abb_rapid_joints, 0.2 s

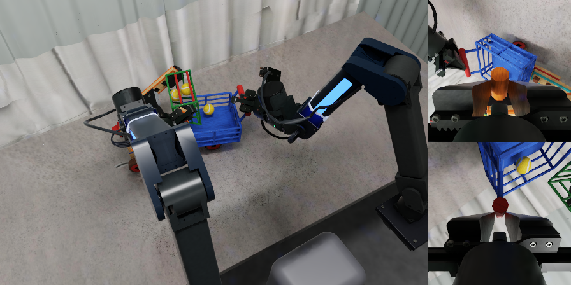R joints 25 118 49 42 24 47, 470 -113 169, 90 -2 -44, 27 81 52, 17. L joints -5 109 74 -27 40 -8, 416 98 222, 25 -68 -69, 23 73 -64, 22. Camera -169 354 1037, 51 -29 -81, -51 -86 -1
T_ROB_R: MoveAbsJ [25.2,118.0,48.6,42.5,24.3,46.6], vmax, fine, tool0;
T_ROB_R: g_MoveTo 16.8;
T_ROB_L: MoveAbsJ [-5.4,108.9,73.6,-26.6,40.2,-8.1], vmax, fine, tool0;
T_ROB_L: g_MoveTo 21.7;

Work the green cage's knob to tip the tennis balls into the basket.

T_ROB_R: MoveAbsJ [24.9,117.8,48.3,42.9,25.1,46.2], vmax, fine, tool0;
T_ROB_R: g_MoveTo 0.0;
T_ROB_L: MoveAbsJ [-6.5,108.5,72.8,-23.2,40.0,-9.6], vmax, fine, tool0;
T_ROB_L: g_MoveTo 0.0;
